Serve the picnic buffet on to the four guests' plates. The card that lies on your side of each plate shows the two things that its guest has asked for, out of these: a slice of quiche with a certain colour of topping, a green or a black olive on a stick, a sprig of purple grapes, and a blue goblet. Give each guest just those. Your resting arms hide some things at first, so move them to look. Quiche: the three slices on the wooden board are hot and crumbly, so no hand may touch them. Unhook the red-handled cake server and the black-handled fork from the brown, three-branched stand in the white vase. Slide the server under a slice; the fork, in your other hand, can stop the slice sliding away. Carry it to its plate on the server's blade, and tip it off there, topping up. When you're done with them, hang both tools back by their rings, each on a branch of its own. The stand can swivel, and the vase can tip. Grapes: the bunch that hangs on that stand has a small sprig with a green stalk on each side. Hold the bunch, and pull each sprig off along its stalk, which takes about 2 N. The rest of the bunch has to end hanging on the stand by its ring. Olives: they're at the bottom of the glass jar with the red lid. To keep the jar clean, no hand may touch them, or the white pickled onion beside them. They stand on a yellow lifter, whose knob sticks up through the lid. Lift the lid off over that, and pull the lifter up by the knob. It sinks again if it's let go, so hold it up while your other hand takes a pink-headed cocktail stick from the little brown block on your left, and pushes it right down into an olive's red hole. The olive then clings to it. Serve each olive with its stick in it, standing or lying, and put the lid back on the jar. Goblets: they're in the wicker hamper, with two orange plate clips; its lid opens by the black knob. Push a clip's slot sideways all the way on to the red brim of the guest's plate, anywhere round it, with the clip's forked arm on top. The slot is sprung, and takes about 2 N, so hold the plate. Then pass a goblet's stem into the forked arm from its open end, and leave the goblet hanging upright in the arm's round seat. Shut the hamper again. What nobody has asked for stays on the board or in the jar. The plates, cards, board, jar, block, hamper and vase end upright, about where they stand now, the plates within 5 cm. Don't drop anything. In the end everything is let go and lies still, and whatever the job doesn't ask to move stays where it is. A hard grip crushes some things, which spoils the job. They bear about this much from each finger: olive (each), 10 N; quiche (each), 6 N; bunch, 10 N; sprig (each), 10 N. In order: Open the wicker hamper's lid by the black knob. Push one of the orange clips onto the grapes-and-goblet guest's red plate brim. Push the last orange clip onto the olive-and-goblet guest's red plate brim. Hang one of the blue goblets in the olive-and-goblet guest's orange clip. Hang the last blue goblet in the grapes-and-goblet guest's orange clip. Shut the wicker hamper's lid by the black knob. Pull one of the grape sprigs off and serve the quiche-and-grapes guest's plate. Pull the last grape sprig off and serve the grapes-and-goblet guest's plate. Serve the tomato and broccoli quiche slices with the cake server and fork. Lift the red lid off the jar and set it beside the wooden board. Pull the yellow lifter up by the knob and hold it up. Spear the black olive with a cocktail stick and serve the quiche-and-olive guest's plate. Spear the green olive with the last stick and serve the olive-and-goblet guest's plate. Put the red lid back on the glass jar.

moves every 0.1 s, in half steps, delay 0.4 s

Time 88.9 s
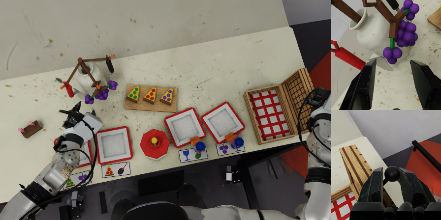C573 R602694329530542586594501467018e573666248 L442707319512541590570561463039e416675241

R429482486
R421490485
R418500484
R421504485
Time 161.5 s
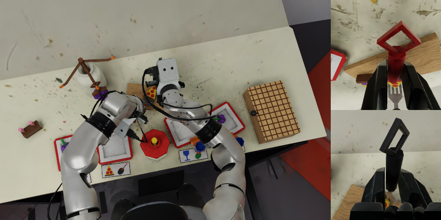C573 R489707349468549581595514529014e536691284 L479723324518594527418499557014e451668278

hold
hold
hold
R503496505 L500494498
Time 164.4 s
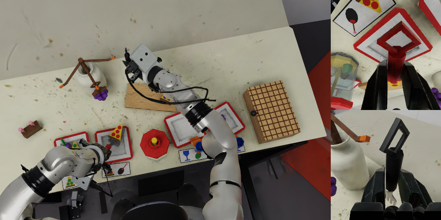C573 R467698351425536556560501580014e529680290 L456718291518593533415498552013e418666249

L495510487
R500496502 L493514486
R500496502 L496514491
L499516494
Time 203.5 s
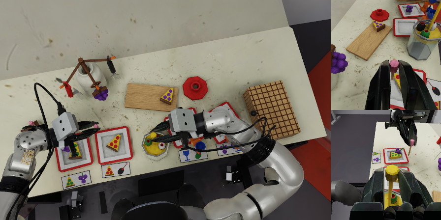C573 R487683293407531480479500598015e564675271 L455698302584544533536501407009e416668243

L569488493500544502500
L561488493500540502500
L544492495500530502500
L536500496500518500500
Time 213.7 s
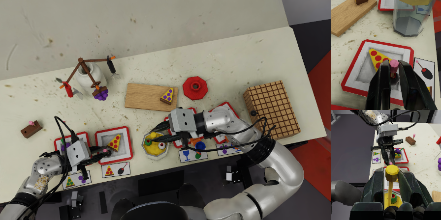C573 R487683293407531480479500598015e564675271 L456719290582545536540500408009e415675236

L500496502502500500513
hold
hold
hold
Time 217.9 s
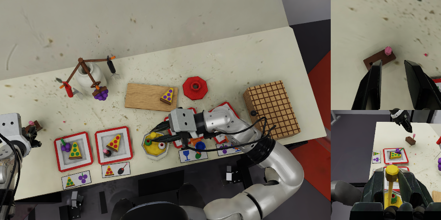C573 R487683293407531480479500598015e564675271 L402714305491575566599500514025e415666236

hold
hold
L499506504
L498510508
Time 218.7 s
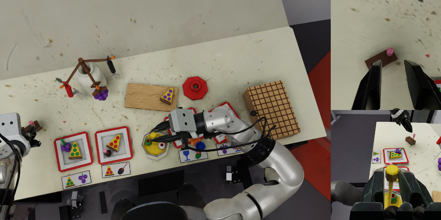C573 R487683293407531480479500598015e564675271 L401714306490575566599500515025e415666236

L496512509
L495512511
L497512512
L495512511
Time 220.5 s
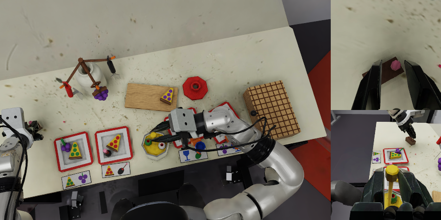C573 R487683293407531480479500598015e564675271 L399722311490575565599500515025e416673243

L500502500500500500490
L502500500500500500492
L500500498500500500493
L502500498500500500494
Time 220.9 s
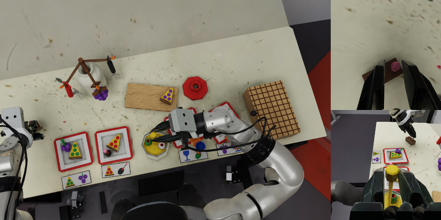C573 R487683293407531480479500598015e564675271 L399721312490575566599500515016e416673243

L498502498498500500495
L498502498498500500495
L498492498498500500504
L500482500
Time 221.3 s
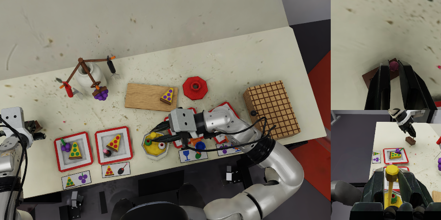C573 R487683293407531480479500598015e564675271 L399721312490574566599500515009e416673243

L500474500
L500470502
L503458503
L503444503
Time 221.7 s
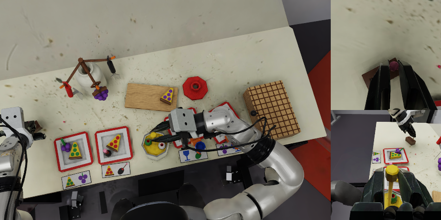C573 R487683293407531480479500598015e564675271 L399721311490575565599500515009e416673243

L525448497502518498500
L549462492502534498500
L565474492502546500500
L567482492502548502500
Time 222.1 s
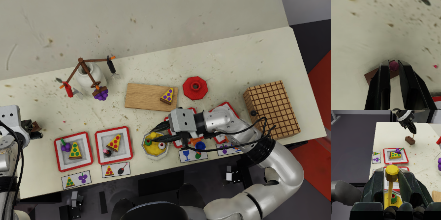C573 R487683293407531480479500598015e564675271 L398716311490575565599500515009e416670242

L570484491500548502500
L568484490500548502500
L566484490502548502500
L566482490503550503500
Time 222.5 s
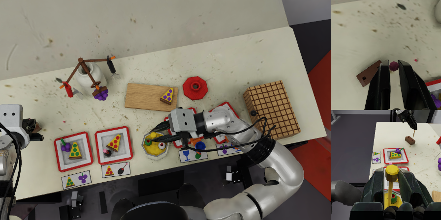C573 R487683293407531480479500598015e564675271 L406709310503575566600499497009e415666240

L566480490502550502500
L566480490502550502500
L564482489502548502500
L566486488502548502500
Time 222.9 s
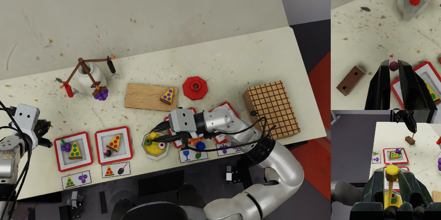C573 R487683293407531480479500598015e564675271 L417707308521575562595499469009e415664238

L568484488502548500500
L568484488502550500500
L568484488502550500500
L566484488502550502500
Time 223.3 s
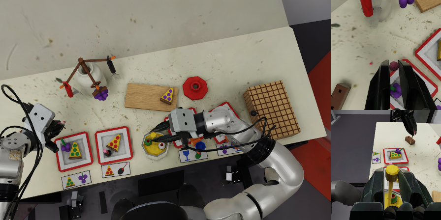C573 R487683293407531480479500598015e564675271 L428704306538575554582499443009e415663239

L567484486502548502500
L567486486502548502500
L567486486502550500500
L565486486502550500500
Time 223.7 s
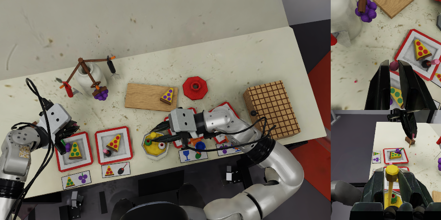C573 R487683293407531480479500598015e564675271 L440701304552575541563499422009e416664241

L563484485502548502500
L563484485502548502500
L563484485502548502500
L562486487500548500500
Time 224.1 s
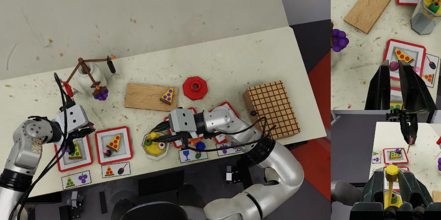C573 R487683293407531480479500598015e564675271 L451699301562574525537500407009e417664246

L560486489502546502500
L556486488502542502500
L539490492502530502500
L532498495500518500500
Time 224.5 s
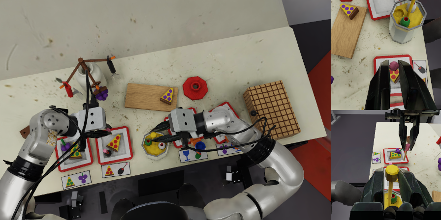C573 R487683293407531480479500598015e564675271 L463696299566575506508500400009e420665253

L529504496502510500500
L530504494502508500500
L528502496502506500500
L526502495502506500500
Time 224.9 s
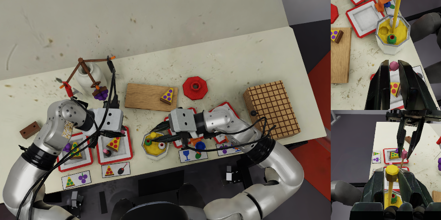C573 R487683293407531480479500598015e564675271 L471694297566575491486500401009e424666260

L521502496502506500500
L521500496502506500500
L521500496502506500500
L519500498502506500500
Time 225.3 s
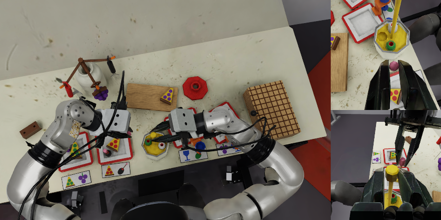C573 R487683293407531480479500598015e564675271 L475696296565575489484499401009e425666262

L513498499
L508496500e502488502
L506496501
L506496499
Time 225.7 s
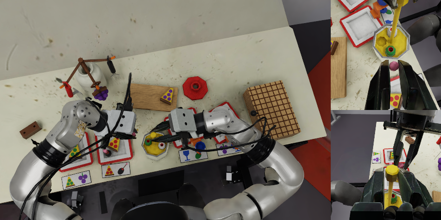C573 R487683293407531480479500598015e564675271 L478697296565575487482499402009e426667263

L504496499
L504496499
L504496499
L502496500
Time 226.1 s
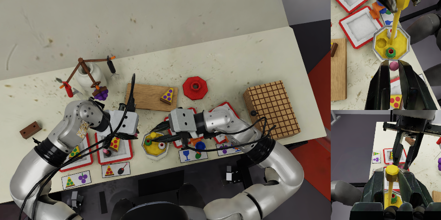C573 R487683293407531480479500598015e564675271 L479697296564576487480500402009e426666264

hold
hold
hold
hold
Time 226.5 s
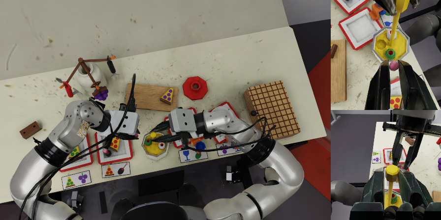C573 R487683293407531480479500598015e564675271 L479697296565575487480500402009e426665264

L506500499
L513502499
L517502498
L515502495
L515502495
L515502495
L517504496
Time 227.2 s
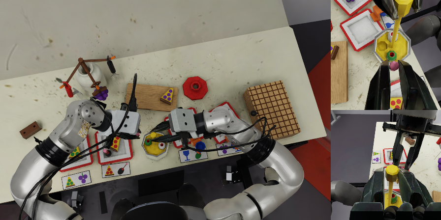C573 R487683293407531480479500598015e564675271 L480696296565575487480500402009e427665264

L515502497
L515506497
L513508497
L511510496
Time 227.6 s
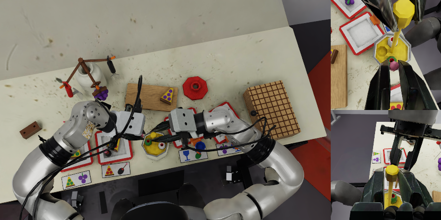C573 R487683293407531480479500598015e564675271 L483697295565575487480500402009e428665265

L507514497
L502518498
L500514498
L500514498
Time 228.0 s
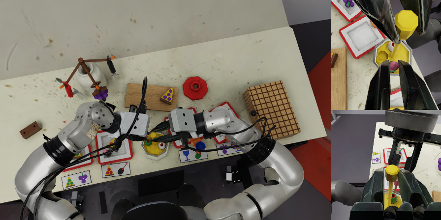C573 R487683293407531480479500598015e564675271 L485697295565575487480501402009e429666266

L500516500
L500516500
L500516500
L500518500
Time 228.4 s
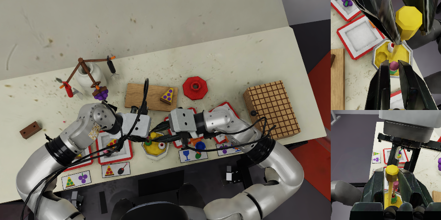C573 R487683293407531480479500598015e564675271 L486699295565575487480500402009e429667266

L500516500
L500516500
L500520500
L498518502
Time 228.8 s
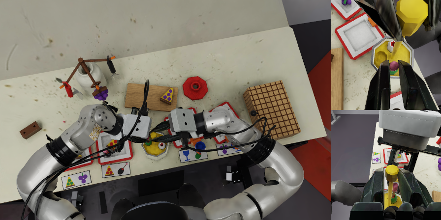C573 R487683293407531480479500598015e564675271 L486701295565575486480500402009e429668266

L498512502
L498510500
L498510500
L498510500
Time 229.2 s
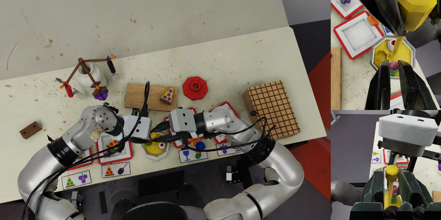C573 R487684293407532480479501598015e564675271 L486703295565575486479500402009e429669266

L498510502
L498508500
R500496500 L500500500500500500500
R500496500
R500496500
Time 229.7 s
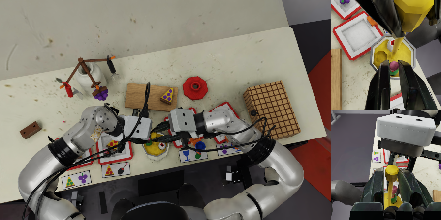C573 R487684293407532480479501598015e564675271 L487703294565574486479501402009e429669266

R500496500
L500492500
L500482500
L500474500
L500468500
R500518500 L500464500
R500532500 L502462500
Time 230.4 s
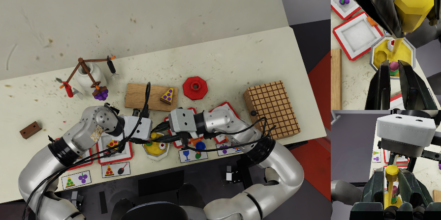C573 R487684293407532480479501598015e564675271 L487703294565575486479501402009e429669266

R500548500 L498462500
R502556502 L494462501
R502554500 L481470504
R500548500 L472478506
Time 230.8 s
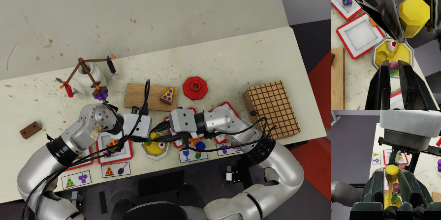C573 R487683292407530480479500598015e564676271 L486700295564575487480500402009e429667266

R500542498 L470484508
R500530498 L483488504
R500526498 L487490503
R500524498 L487490503
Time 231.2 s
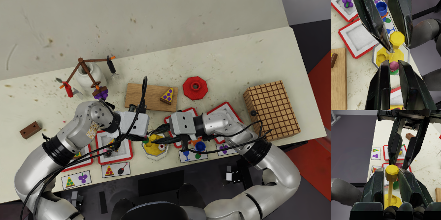C573 R487691293407530480479500598015e563680270 L484695295564575486479500402009e428665266

R500528498 L482490506
R500526498 L482490506
R500528498 L482490506
R501526496 L483490504
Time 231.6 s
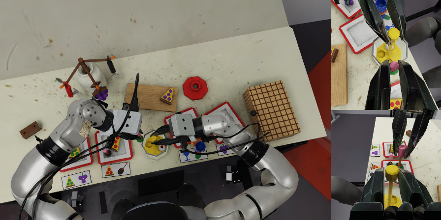C573 R487694293407530480479499598015e563682269 L481695295565575486479500402009e427664264

R501520496 L489490504
R501514496 L495490503
R501512496 L500492502
R501512496 L500492502
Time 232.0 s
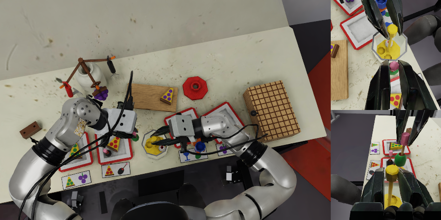C573 R487697293407530480479499598015e563683269 L478694296565575486479499402009e426664264

R501512496 L500492500
R499512496 L500492500
R501508496 L500494500
R501506496 L502494500
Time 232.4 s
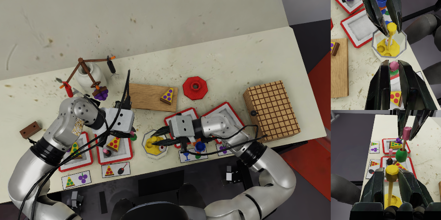C573 R487698293407530480479499598015e563684269 L477694296565575486479500402009e426664263

R501504496
R499502496
hold
hold
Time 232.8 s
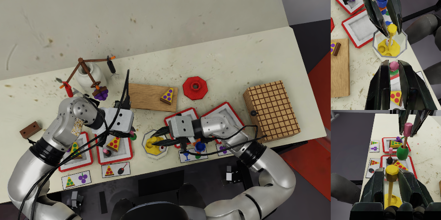C573 R487699293407531480479499598015e562684269 L477694296565575486479500402009e426664263

hold
hold
R500500500500500500515
R500500500500500500515
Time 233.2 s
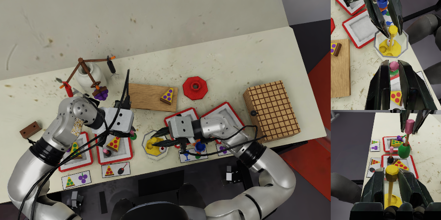C573 R487699293407531480479500598015e562684269 L477693297565575487479501402009e426664263

R500500500500500500511
R502500502
hold
hold
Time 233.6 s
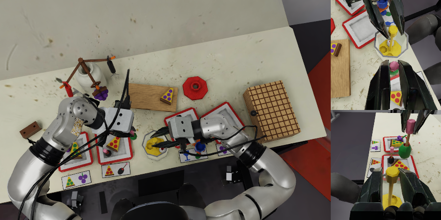C573 R487699292407531480479500598023e562684269 L477693296565575487479501402009e426664263

hold
R526486510500504500516
R551472517500506498516
R551468519500506500509
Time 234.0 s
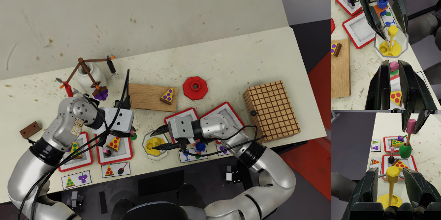C573 R487699292407531480479500598030e563684269 L477693296565575487479501402009e426664263

R543486536500514498500
R544508553499524496500
R543518557500528492500
R544522559500530490500 L515500507500498500500
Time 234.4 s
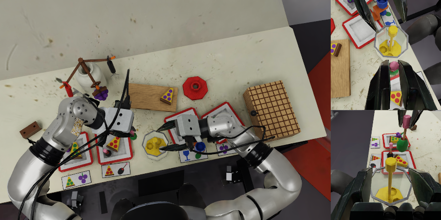C573 R493698294408533481481502598044e565681267 L477693296565575487479501402009e426664263

R545524563501532488500 L530500513500494500500
R544524559500530490500 L533500516500492500500e517488518
R545526557500530490500 L544502522498488502500e525488524
R546528559501532488500 L560504527498486502500
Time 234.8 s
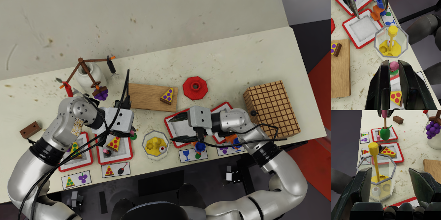C573 R500699301407536492493504600045e566679265 L477693297565575487479501402009e426664263

R544526559501532488500 L567506529496484501500
R544528559499532487500 L565508533498480502500
R546528561498532489500 L566510535498478502500
R544528559498530489500 L562512534500478502500
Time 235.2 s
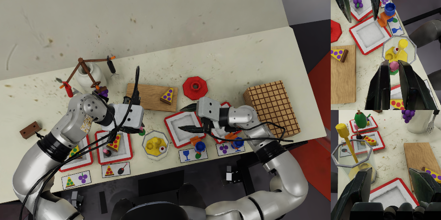C573 R507704310409542507510504599045e567679265 L484692299566575490482502402009e430662267

R548530560499532487500 L554520532500472500500
R550530562499534487500 L550530532500466500500
R545528555499530487500 L541530526500470500500
R542534558498530489500 L534536522498468502500
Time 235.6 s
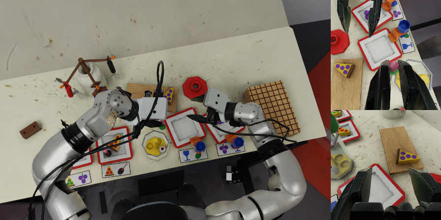C573 R514709320415547523528504596045e566679266 L497693304566575495492501400009e439663274

R540540562497530487500 L530542523500466500500
R534536552498526489500 L525538516498472500500
R517536534498516491500 L525544516500470500500
R501534523499508496500 L527548518500466500500
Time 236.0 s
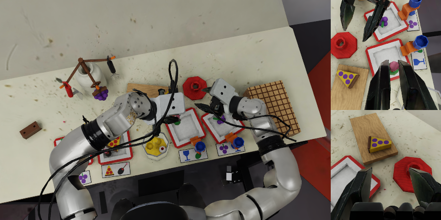C573 R521714330424553537545502589045e564681268 L507698309566575507509501400009e446666277

R492524517 L522540513500474500500
R500510510 L512534511502482500500
R501500504 L504536509502488502500
R499496504 L508538502502494502500
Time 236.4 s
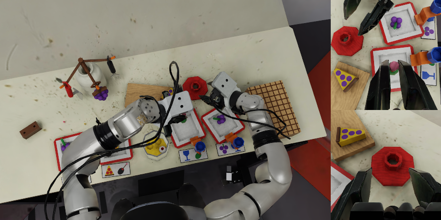C573 R524720338431557545556502583045e560684272 L512705312564575518528500404009e450672278

R499496504 L505528503502496500500
R499496504 L503526503
R499496504 L502524502
R499496504 L502522500
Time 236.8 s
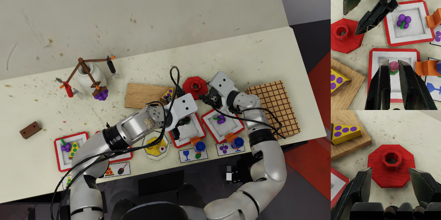C573 R524723339432557546557502582045e558685273 L514712313562575524538498408009e454678277

L502522498
L502520498
L502522498
L502516498
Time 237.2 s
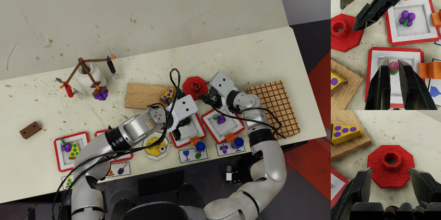C573 R524723339432557546557501582045e558685273 L515716313561575526540498409009e454680277

L504510499
L504506499
L502506498
L503504497
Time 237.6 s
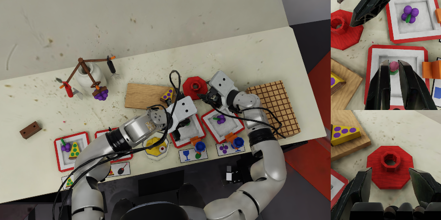C573 R524722339432557546557501582045e558685273 L514719314561575526541498409009e454682276

L503504497
L503504497
L503504497
L500504498
